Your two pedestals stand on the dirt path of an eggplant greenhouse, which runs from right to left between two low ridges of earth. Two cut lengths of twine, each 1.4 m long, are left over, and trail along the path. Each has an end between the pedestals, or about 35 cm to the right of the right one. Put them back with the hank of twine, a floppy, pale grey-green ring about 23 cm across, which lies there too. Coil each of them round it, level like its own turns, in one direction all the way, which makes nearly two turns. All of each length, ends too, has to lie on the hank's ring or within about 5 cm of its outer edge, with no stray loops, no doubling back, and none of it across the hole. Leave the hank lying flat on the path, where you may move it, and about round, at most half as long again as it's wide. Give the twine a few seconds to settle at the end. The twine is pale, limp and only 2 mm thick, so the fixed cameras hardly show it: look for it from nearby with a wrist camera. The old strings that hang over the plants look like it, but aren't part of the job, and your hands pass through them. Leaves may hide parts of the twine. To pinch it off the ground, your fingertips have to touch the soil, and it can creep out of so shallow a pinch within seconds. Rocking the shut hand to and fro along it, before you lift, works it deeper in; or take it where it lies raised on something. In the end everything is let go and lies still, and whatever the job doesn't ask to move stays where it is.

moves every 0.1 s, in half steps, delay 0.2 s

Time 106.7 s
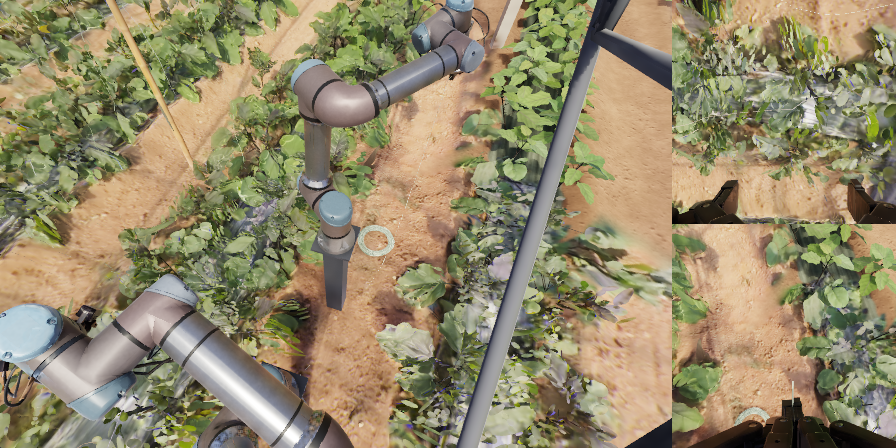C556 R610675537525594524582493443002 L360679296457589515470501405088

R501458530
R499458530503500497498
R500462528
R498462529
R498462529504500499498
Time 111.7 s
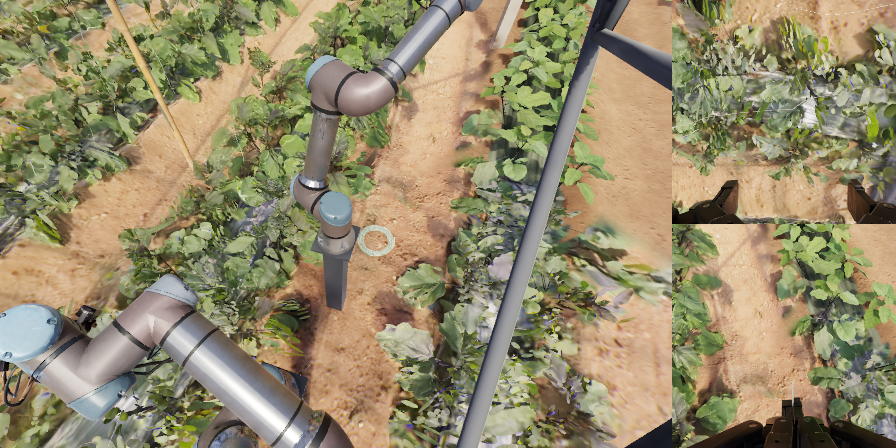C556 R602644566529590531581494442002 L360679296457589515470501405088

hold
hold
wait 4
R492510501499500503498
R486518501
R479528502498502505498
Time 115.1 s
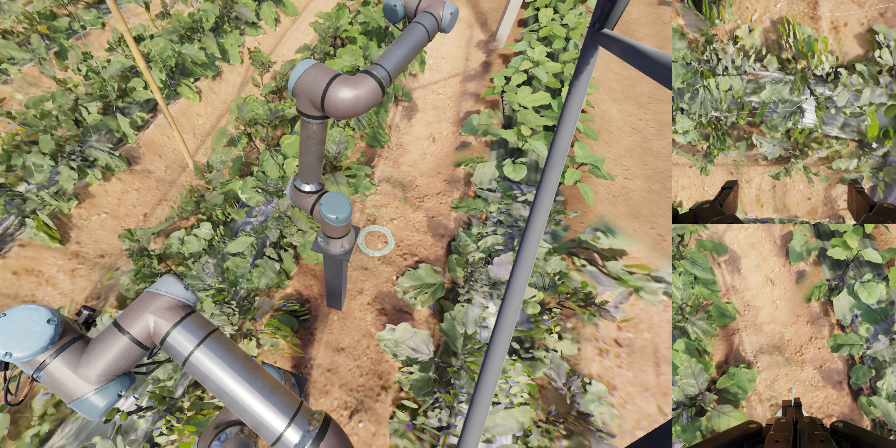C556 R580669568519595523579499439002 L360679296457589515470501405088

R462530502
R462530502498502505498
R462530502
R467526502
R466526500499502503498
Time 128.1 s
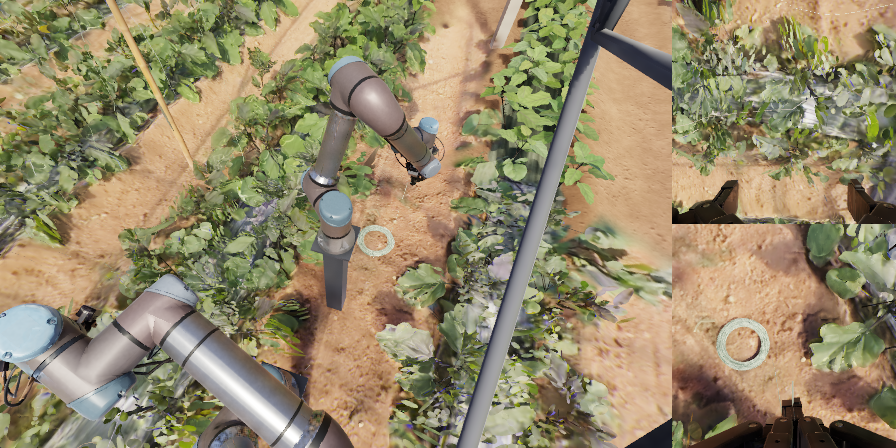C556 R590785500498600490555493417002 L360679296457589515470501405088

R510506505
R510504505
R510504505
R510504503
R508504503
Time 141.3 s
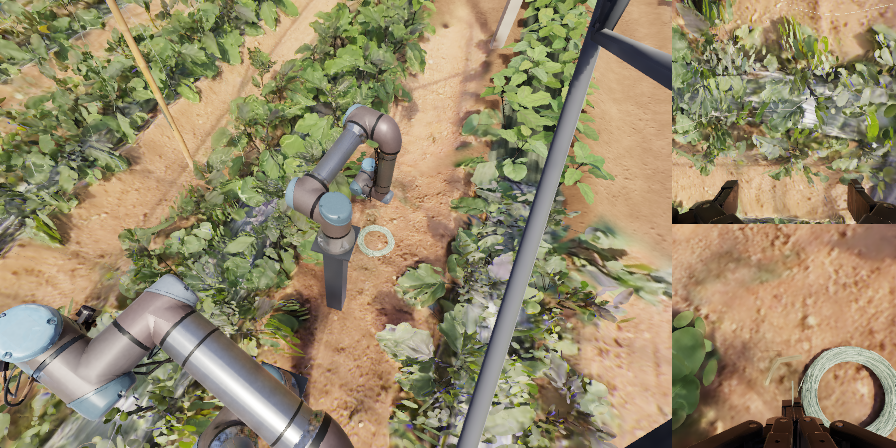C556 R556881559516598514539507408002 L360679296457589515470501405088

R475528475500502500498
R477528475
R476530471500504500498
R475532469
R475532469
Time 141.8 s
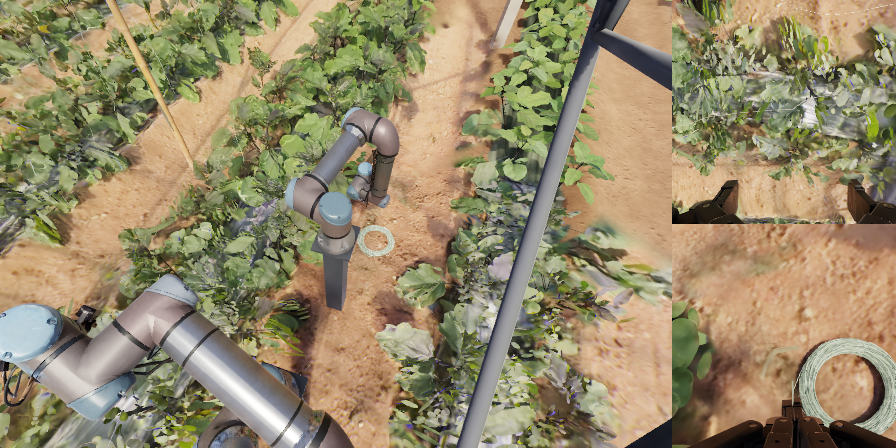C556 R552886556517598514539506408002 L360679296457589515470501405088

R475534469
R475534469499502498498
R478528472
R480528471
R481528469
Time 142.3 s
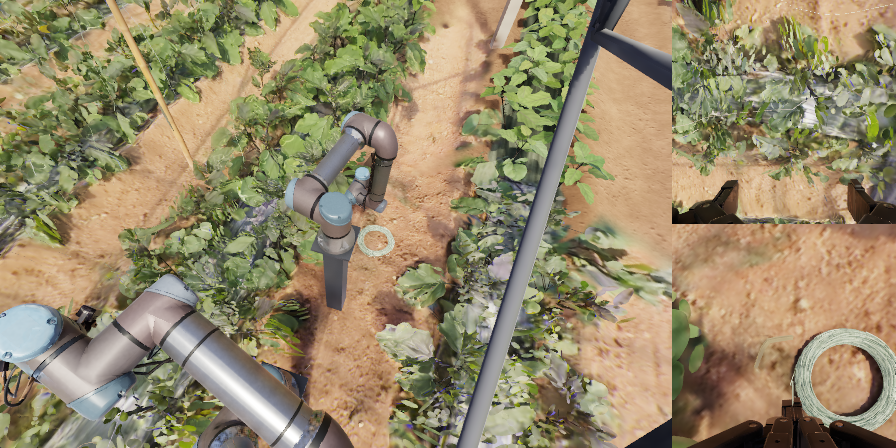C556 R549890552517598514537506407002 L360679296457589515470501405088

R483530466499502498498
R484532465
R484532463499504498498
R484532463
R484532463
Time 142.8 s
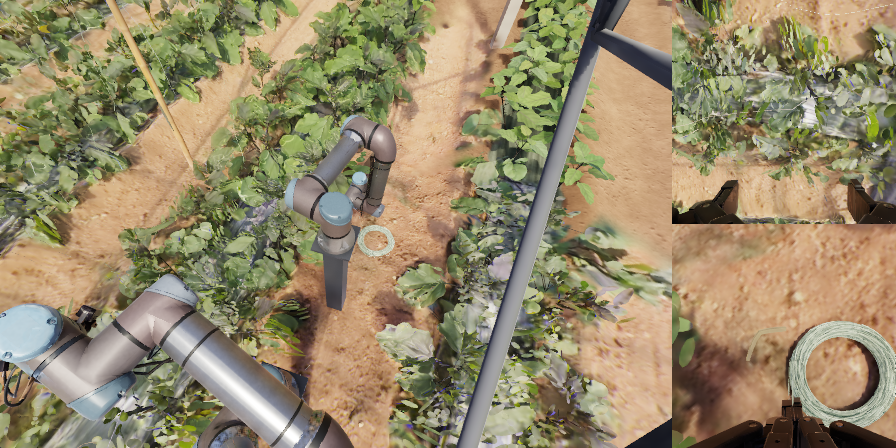C556 R546895548519597513537506407002 L360679296457589515470501405088

R485528467
R487528466
R489528466497504499498
R492530462
R492532462
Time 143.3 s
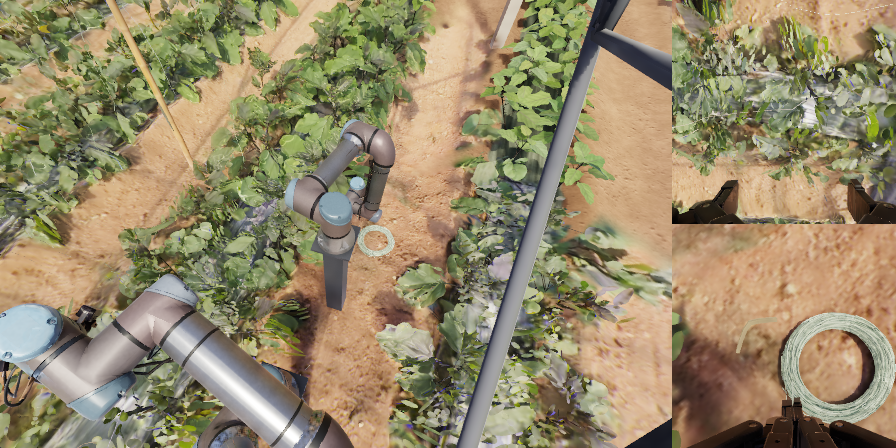C556 R544899543519597513536506407002 L360679296457589515470501405088

R494532462
R494532462499504498498
R494532462
R496528467
R498528467
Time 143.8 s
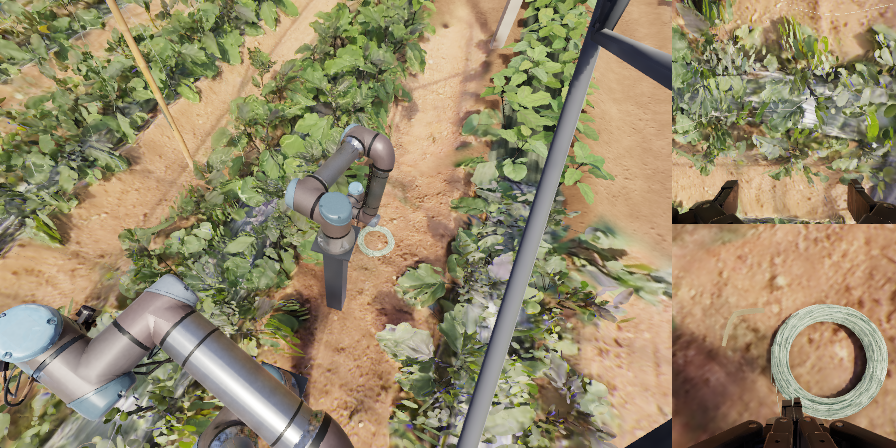C556 R542904537520597512534504406002 L360679296457589515470501405088

R500528466499504498498
R501530463
R503532463
R504532462499504496498
R504532462
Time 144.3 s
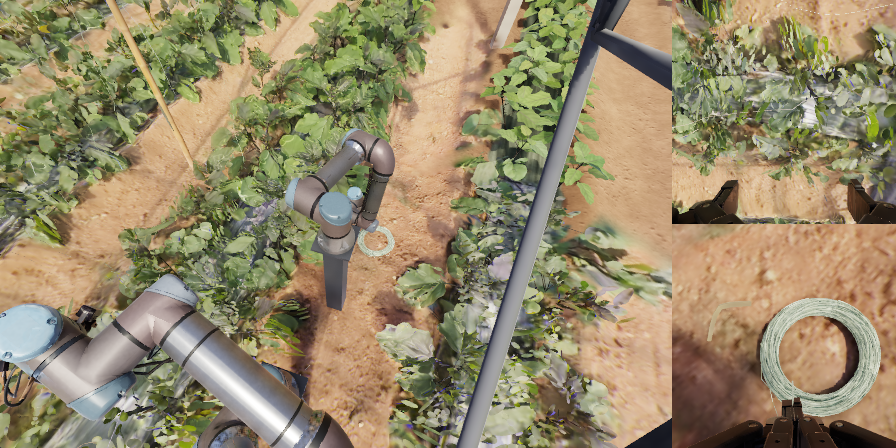C556 R542908532521597511533504406002 L360679296457589515470501405088

R504532460
R504528466499504498498
R506528466
R509528467499504498498
R512530465499504496498
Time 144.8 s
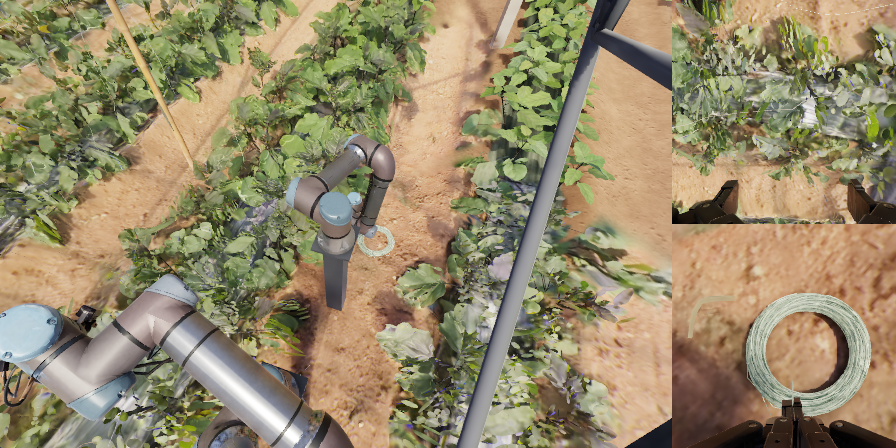C556 R542913527523597511531503405002 L360679296457589515470501405088

R513530463499504496498
R513532463499504496498
R513532463499504496498
R513532463
R511528468499504496498
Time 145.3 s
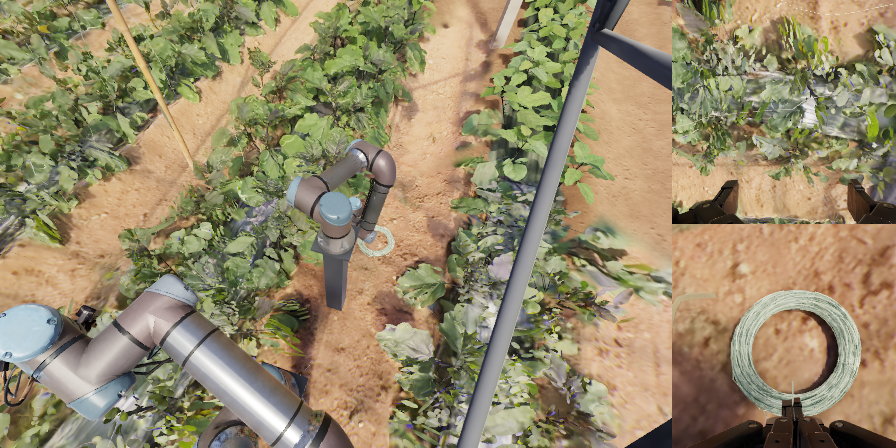C556 R544917522524596510529502404002 L360679296457589515470501405088

R514528469
R516528470500504496498
R520528469500504496498
R522530468500506496498
R522530468499506496498
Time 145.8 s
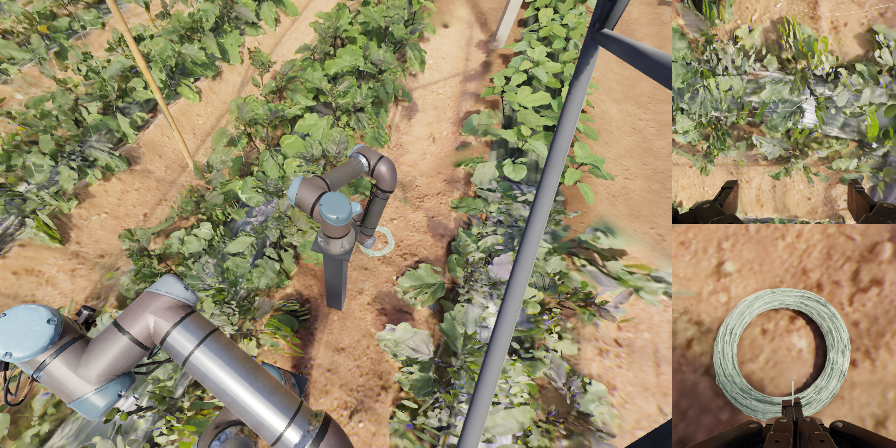C556 R546922517526596509528501404002 L360679296457589515470501405088

R522532468499506496498
R524532467
R520528473
R522528474499504498498
R523528476500504496498
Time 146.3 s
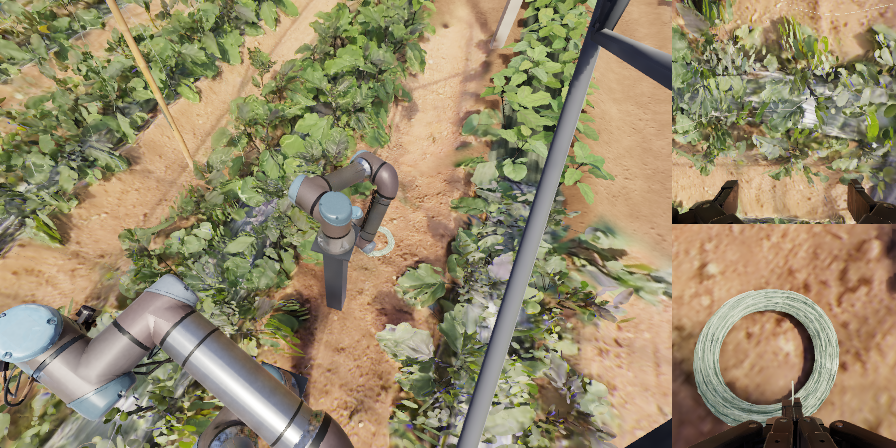C556 R549926513529595508525501403002 L360679296457589515470501405088

R525530475500504496498
R528530474500504496498
R528532474500504496498
R529532476500504496498
R529532476500504496498
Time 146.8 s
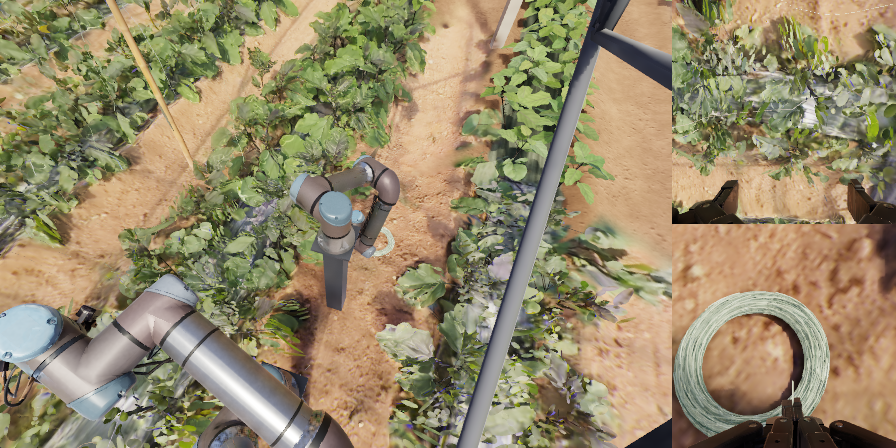C556 R553931509531595508523500403002 L360679296457589515470501405088

R526528479
R527528481499504496498
R528528483
R530530484499504496498
R530532484499504496498
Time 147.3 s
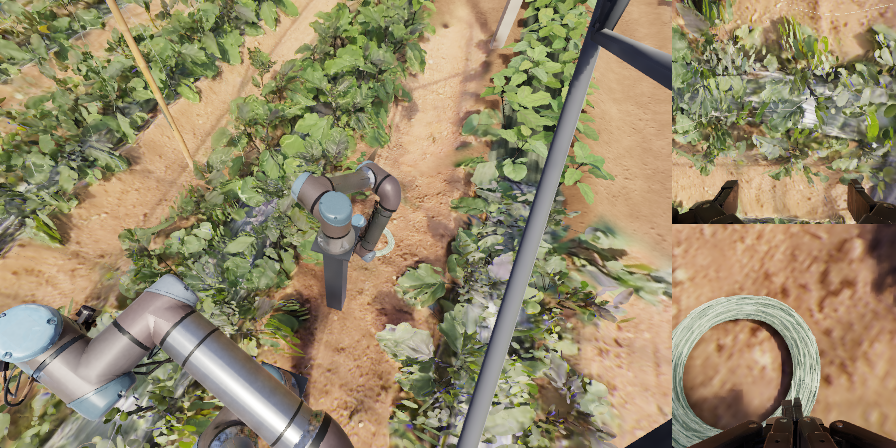C556 R557935506533594507521500402002 L360679296457589515470501405088

R532534483500504496498
R532534483500504496498
R532534483
R527530485501504497498
R525528488
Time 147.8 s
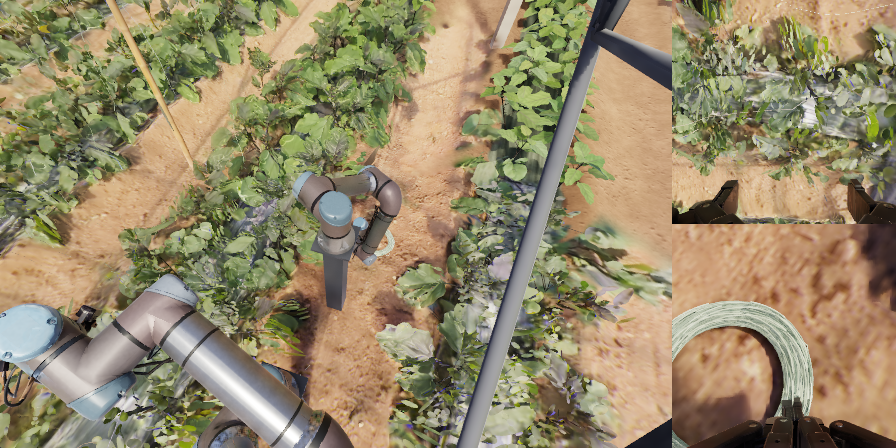C556 R562940504535593506519500402002 L360679296457589515470501405088

R522526491
R521524494499502498498
R519522495
R519520495
R518520495499502498498
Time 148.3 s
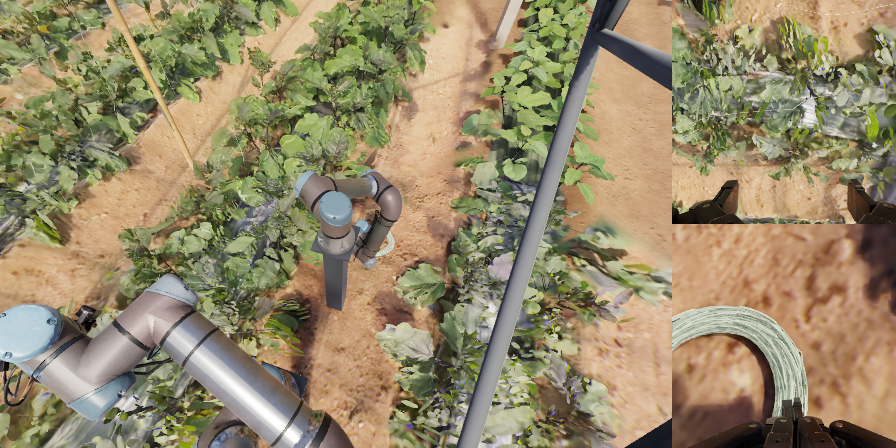C556 R566944502536593506518500402002 L360679296457589515470501405088

R516518496
R514516497
R514514497
R511514496
R511512496500502500498
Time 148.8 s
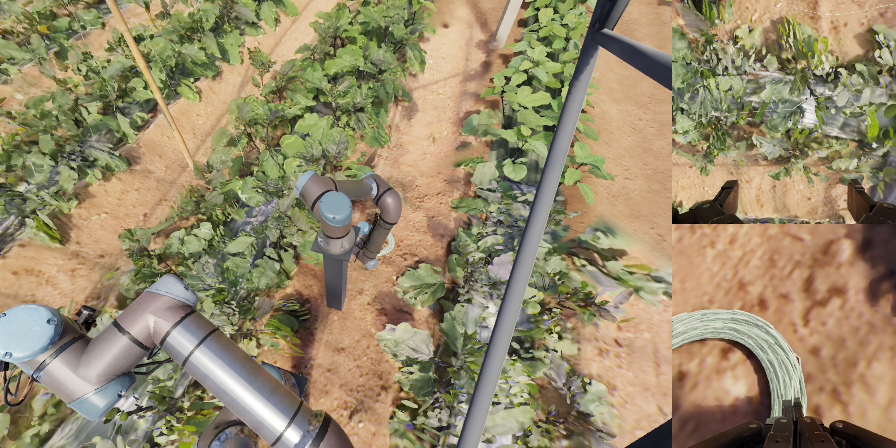C556 R568947502537593506517499401002 L360679296457589515470501405088

R509512496
R507510497
R507510497
R506508498
R506508498
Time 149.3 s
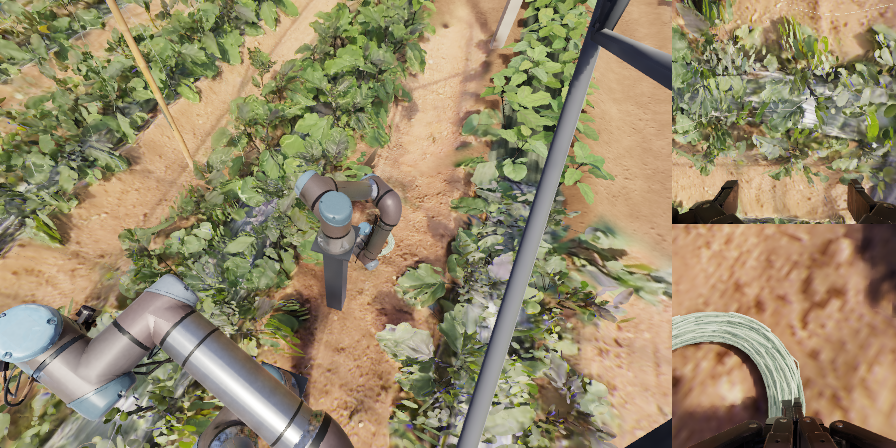C556 R570948502538592506516499401002 L360679296457589515470501405088

R506508498
R506508498502500499498
R506506498
R506506498
R506506498
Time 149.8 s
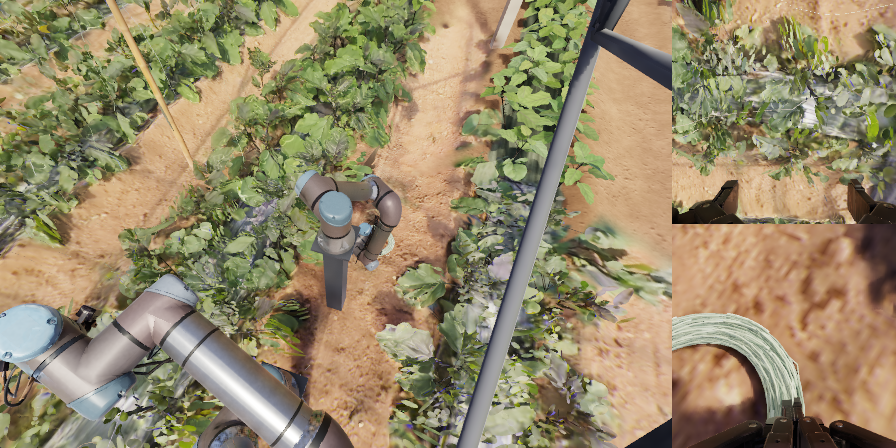C556 R571950502538592506516500401002 L360679296457589515470501405088

R506506498
R506506498
R506506498
R504506499500502500525
R501504497500502500525
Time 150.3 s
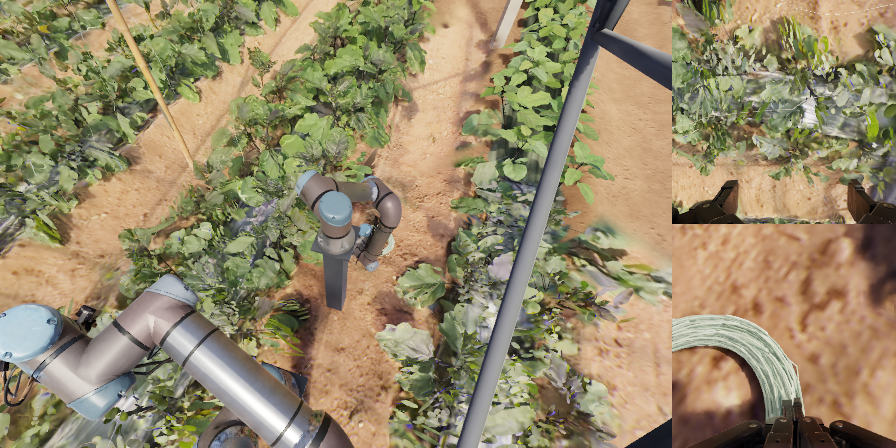C556 R572950501538592507516500401002 L360679296457589515470501405088

R501502497500502500525
R499502498498502501525
R499502498498500501517
hold
hold
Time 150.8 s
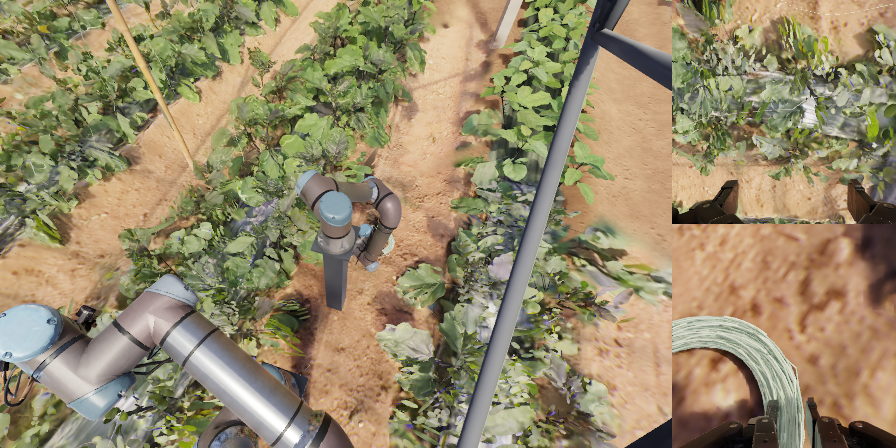C556 R572951501538592506515500401026 L360679296457589515470501405088

hold
hold
hold
hold
hold
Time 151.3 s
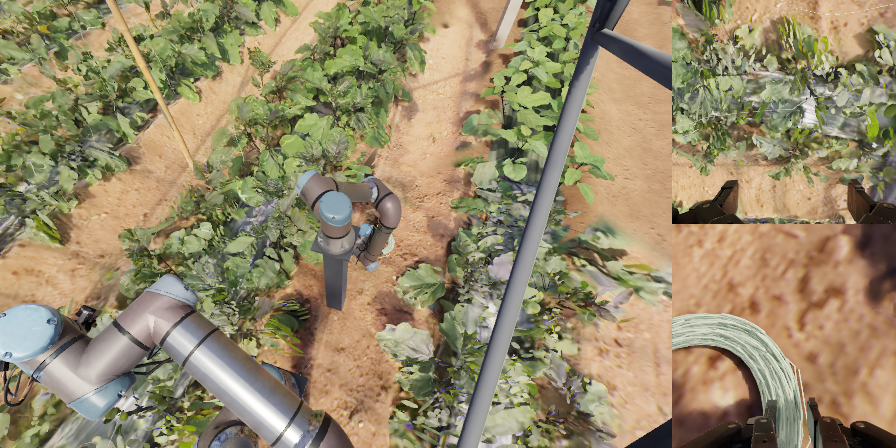C556 R572951501538592506516500401027 L360679296457589515470501405088

hold
hold
hold
hold
hold
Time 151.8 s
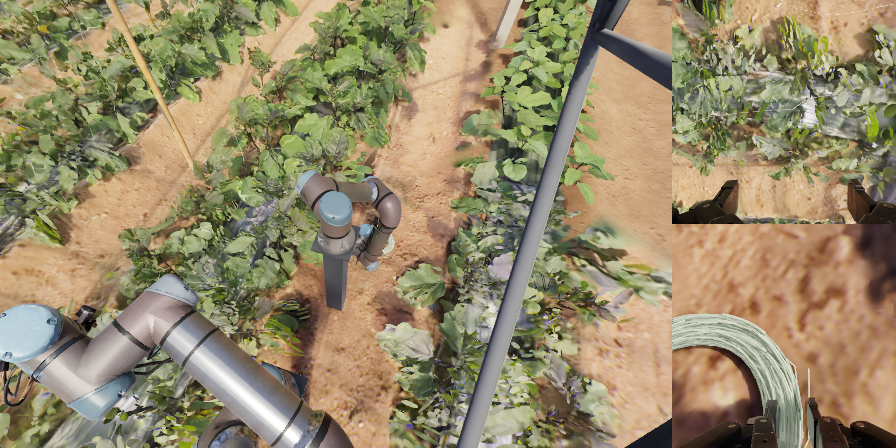C556 R572951501538592506516500401027 L360679296457589515470501405088

hold
hold
hold
hold
hold
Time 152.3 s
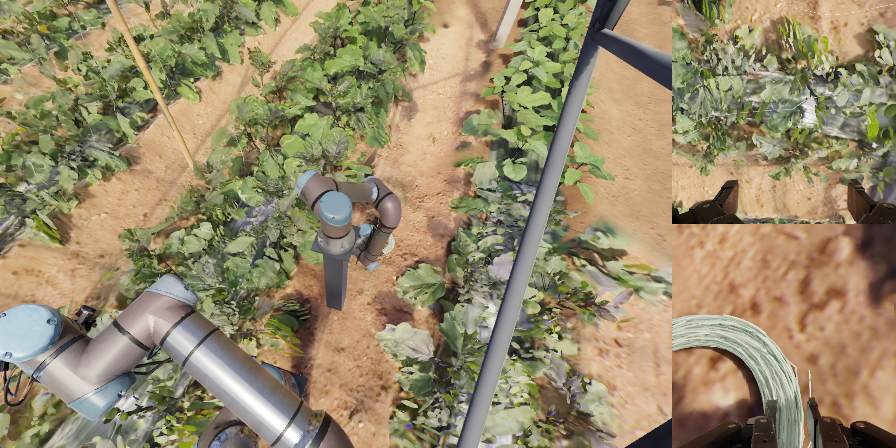C556 R572951501538592506516500401027 L360679296457589515470501405088

hold
hold
hold
hold
hold
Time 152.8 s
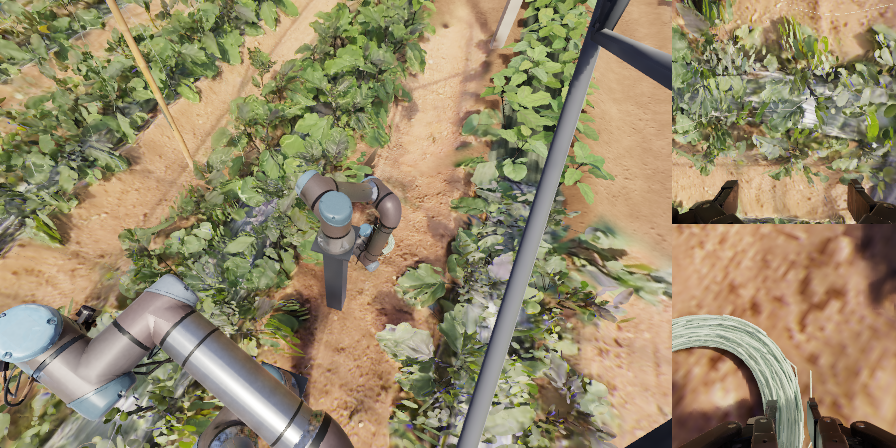C556 R572951501538592506516500401027 L360679296457589515470501405088

hold
hold
hold
hold
hold
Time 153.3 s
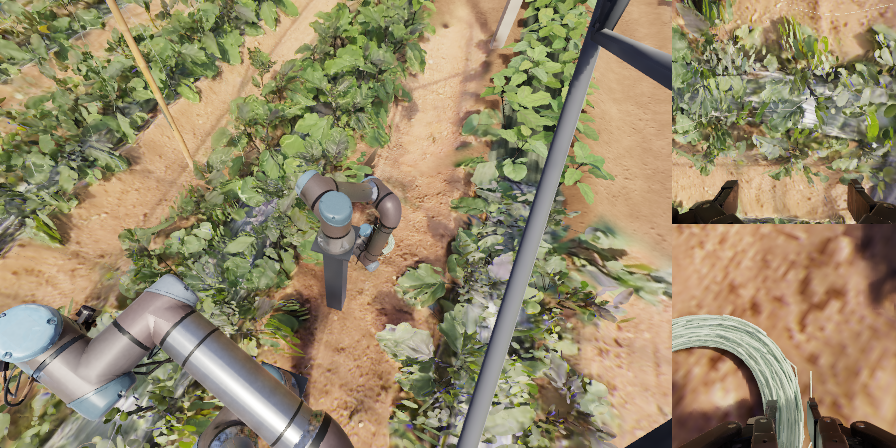C556 R572951501538592506516500401027 L360679296457589515470501405088

hold
hold
hold
hold
hold
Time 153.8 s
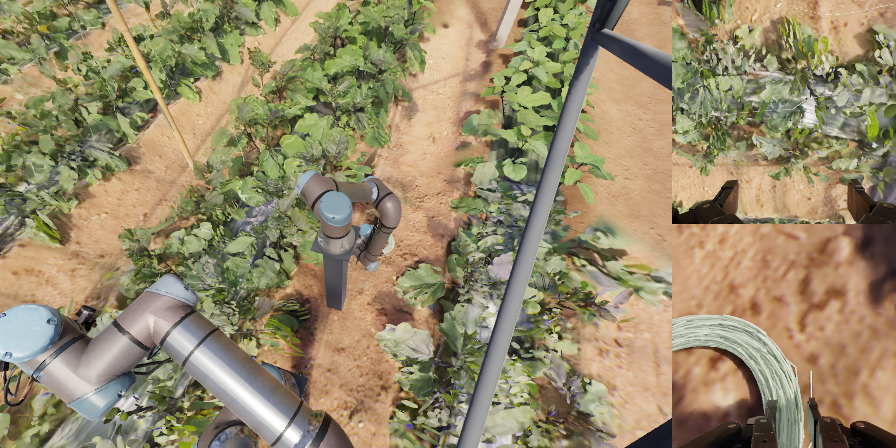C556 R572951501538592506516500401027 L360679296457589515470501405088

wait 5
R502496495
R511490479496500501500
R524476452490498506500
R539460423485496510500
R548440391481494516500
R549422361476492522500
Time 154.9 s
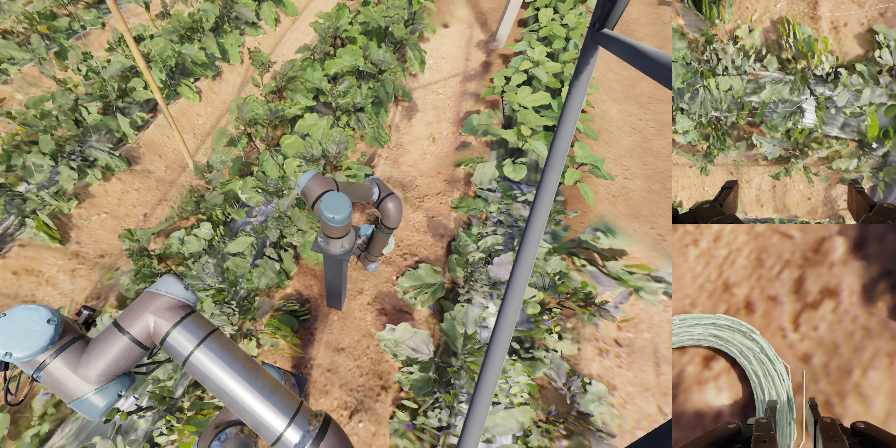C556 R573950498537593504516498401027 L360679296457589515470501405088

R545402334475490529500
R533384315476488533500
R516366305478488538500
R495352300484486543500
R476340306490486545500
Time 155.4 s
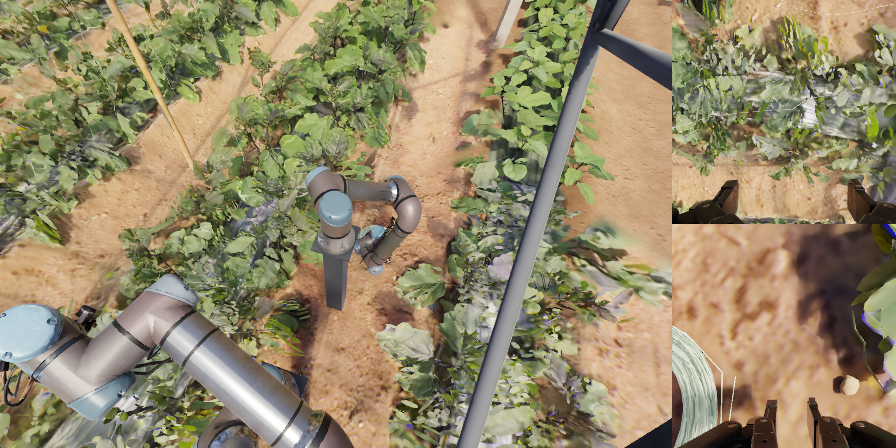C556 R579938477526596494521488403027 L360679296457589515470501405088

R456332315496486545500
R440328334501486542500
R429330356506488538500
R426340381511488534500
R429356405513490529500
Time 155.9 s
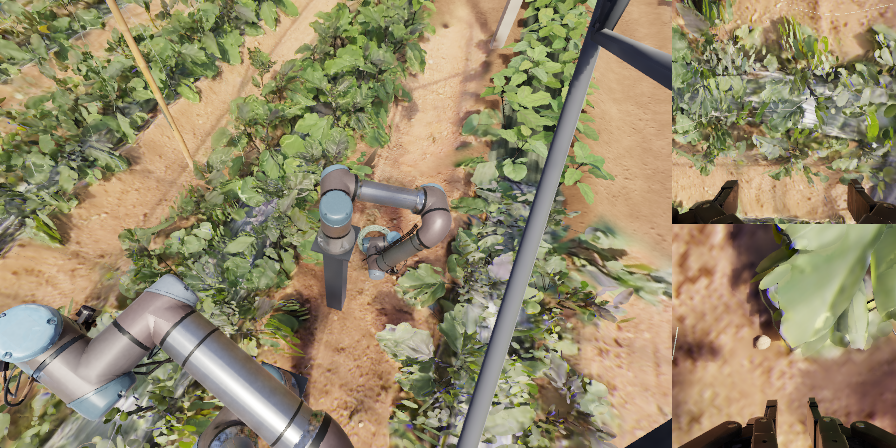C556 R576915448504599489531488406027 L360679296457589515470501405088

R438380430513492523500
R453410452510494515500
R471442470508496510500
R485466484504498505500
R495482491
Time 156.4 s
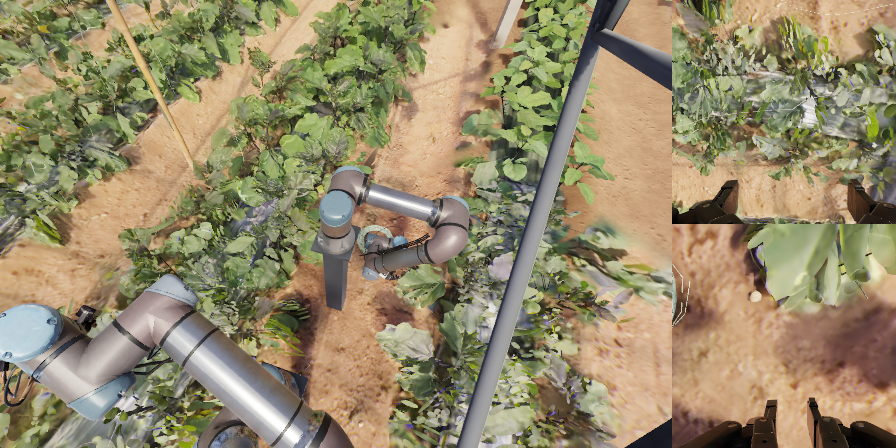C556 R566895434489599495536499407027 L360679296457589515470501405088

R499492496
R499496498
hold
hold
hold
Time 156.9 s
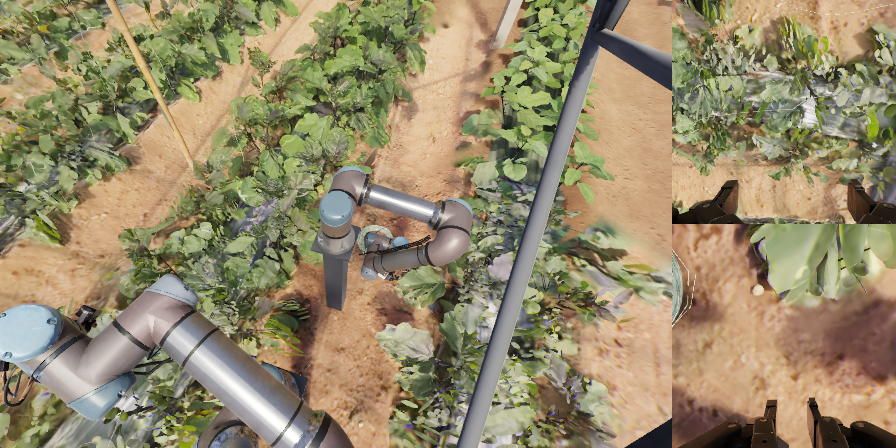C556 R564892433488599496537501407027 L360679296457589515470501405088

R502498495
R500498478
R498494456501500502500
R493492426502498506500
R484490399505498507500
R474486373506498510500
R458484353509498512500
R441480343511498511500
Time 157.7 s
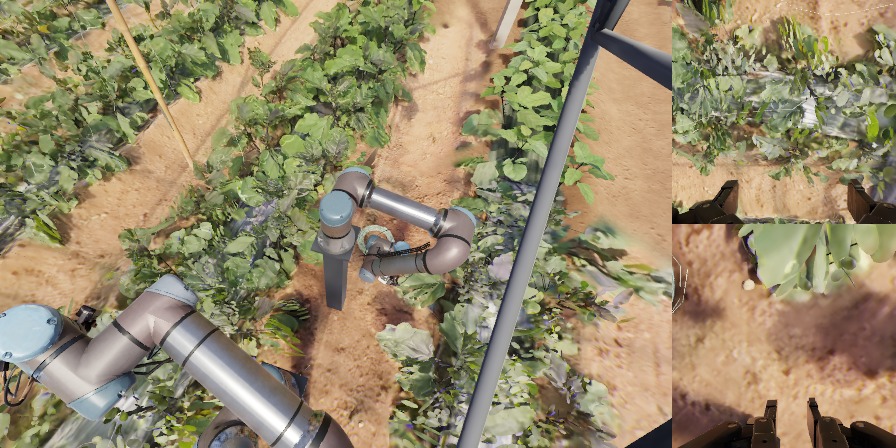C556 R564891425487599497537502407027 L360679296457589515470501405088

R422478337513498512500
R405478339517498511500
R390476350518498508500
R378476363520498507500
R372476380521498505500
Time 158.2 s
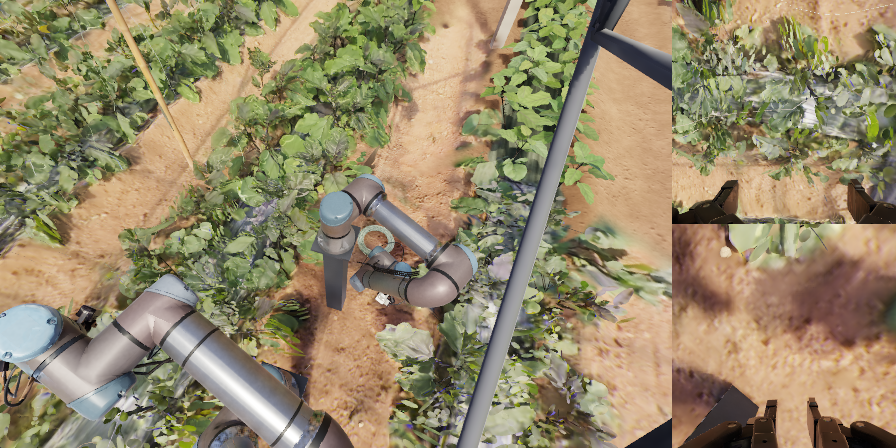C556 R555888401481598502538509408027 L360679296457589515470501405088

R371478400520498503500
R376480419520498501500
R389482440519498499500
R408486456514500499500
R431490471512500498500
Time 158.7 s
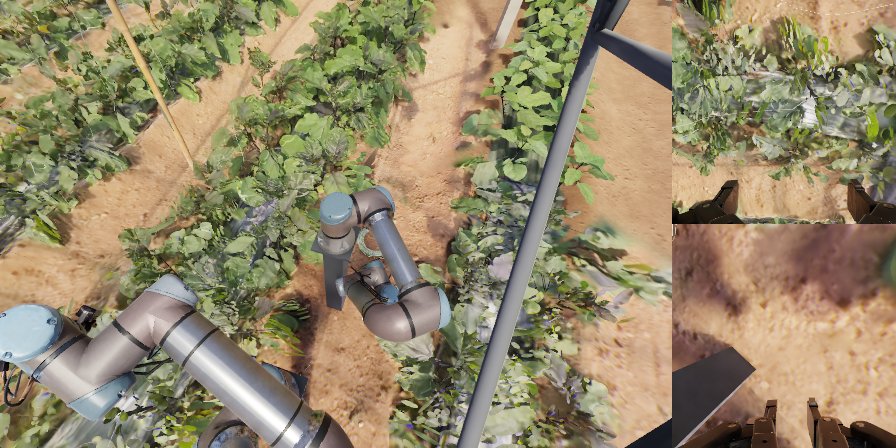C556 R537884383479597512539520410027 L360679296457589515470501405088

R455494483508500499500
R473496491
R486498497
R494500500
hold
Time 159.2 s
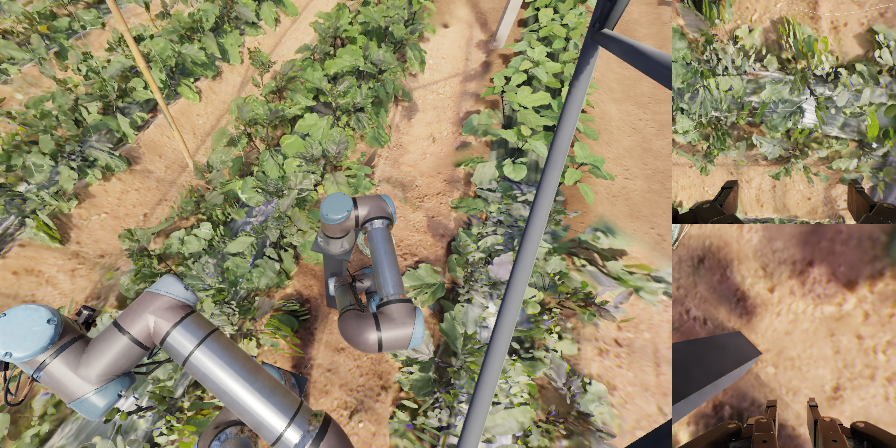C556 R527883379479596517539524411027 L360679296457589515470501405088

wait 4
R500506496
R494520485499498496500
R485542467498494494500
R473568448499492492500
R459594428498488488500
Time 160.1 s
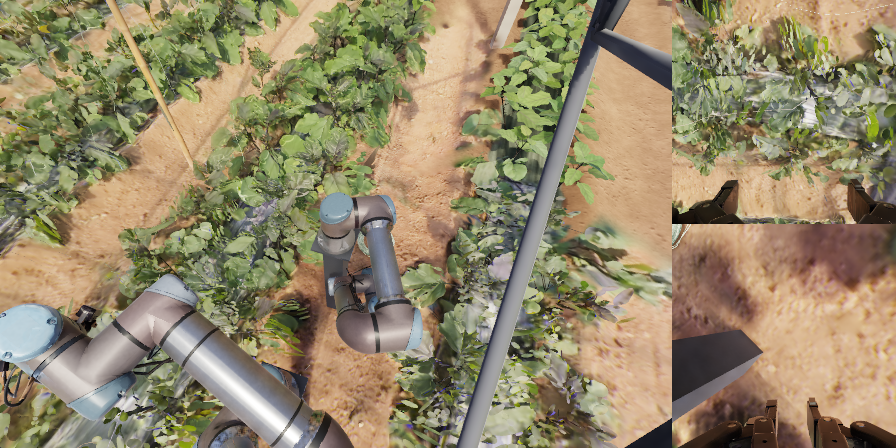C556 R526883378479596518539525411027 L360679296457589515470501405088

R443618413499484486500
R426638402498480484500
R406652397495478482500
R389662395493476483500
R373666399492474484500
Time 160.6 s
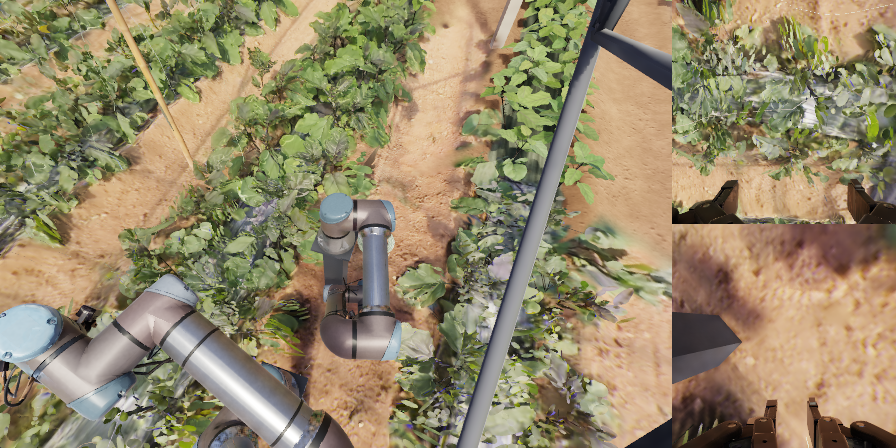C556 R519898367484598516547521414027 L360679296457589515470501405088

R359666409490474487500
R353662420489474489500
R351654436490474491500
R354640450489476494500
R364626465490478495500
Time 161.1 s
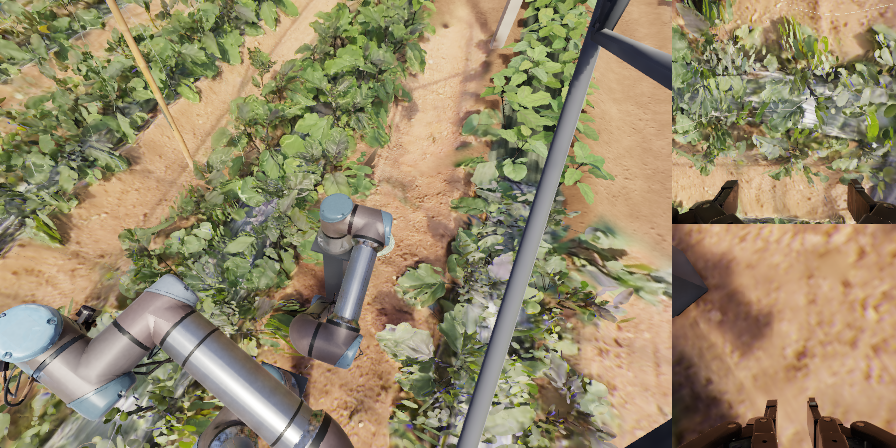C556 R501922352490599510559514420027 L360679296457589515470501405088

R377606477492480497500
R400586485493484498500
R426562492496488500500
R452540497498492501500
R474524499
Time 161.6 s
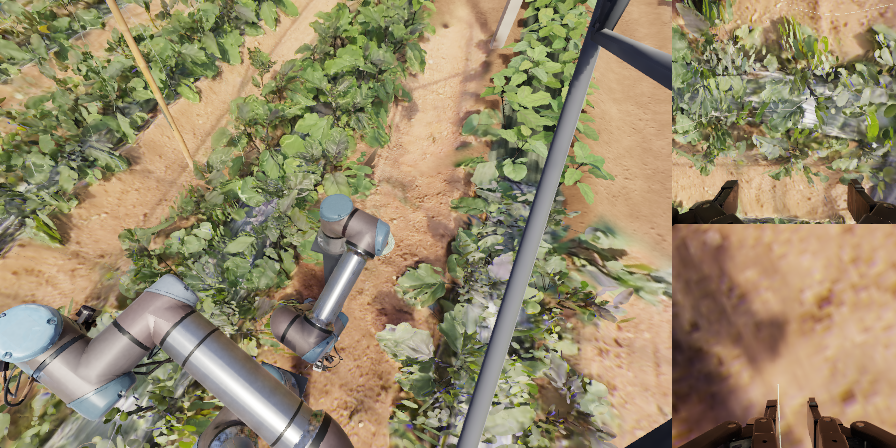C556 R481940346492600504568508427027 L360679296457589515470501405088

R487512501
R494506502
R499504503
hold
hold
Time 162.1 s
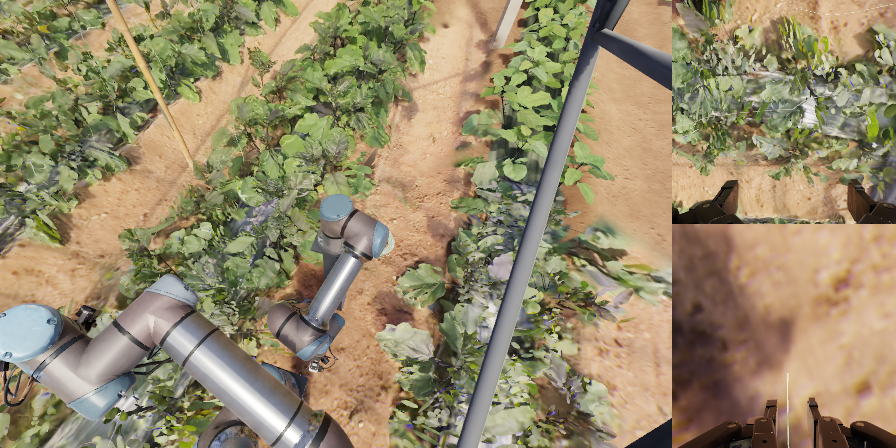C556 R476944345491600503570508429027 L360679296457589515470501405088

hold
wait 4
R491504493498500501485
R482506486499500503485
R472510479500498504485
R472512479
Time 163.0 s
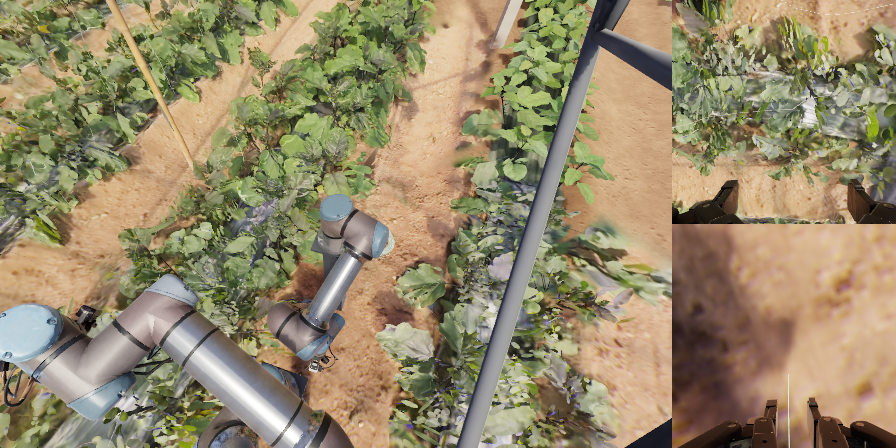C556 R476944345491600503570508429027 L360679296457589515470501405088

R476522483501498504492
R483530489
R488538496
R491542499
R494544500
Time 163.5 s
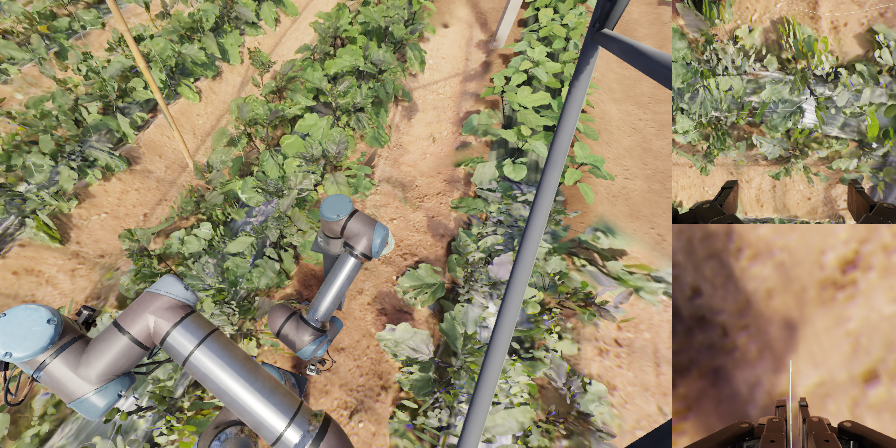C556 R473947343490599503570510429012 L360679296457589515470501405088

R494542500
R494540500
R496536501
R496532501
R496528501
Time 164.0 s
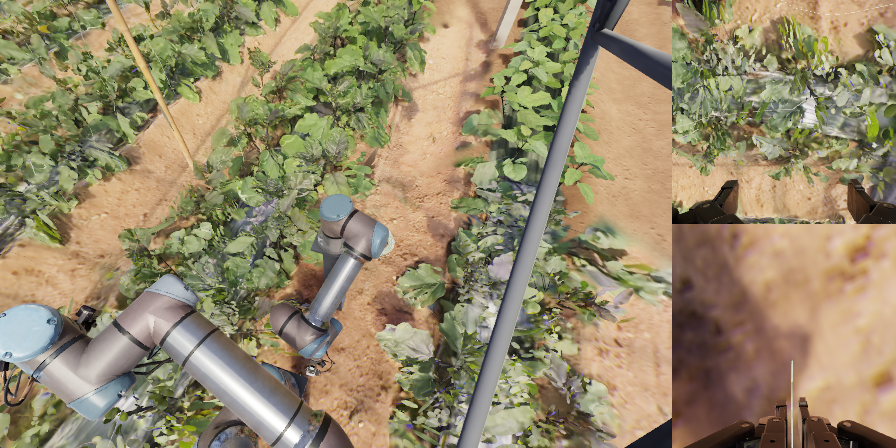C556 R472953343489599503570510430011 L360679296457589515470501405088

R496526501
R496524501
R498520501
R498514501
R500510500
